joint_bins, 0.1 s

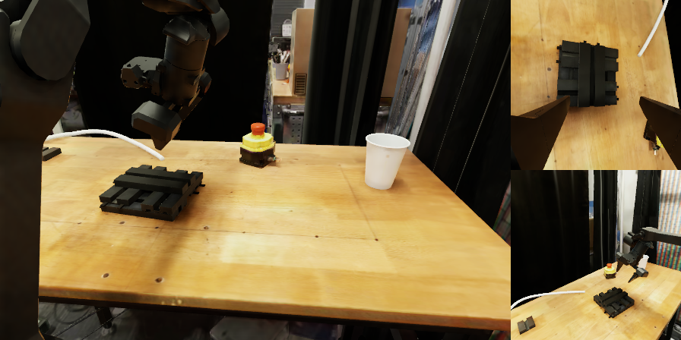R joints -3 111 111 -76 -25 -93, 418 51 155, 25 40 -88, 96 0 28, 86. Camera -53 -216 325, 88 20 -43, 22 -97 1

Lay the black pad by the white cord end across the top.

128 122 123 132 128 128 254
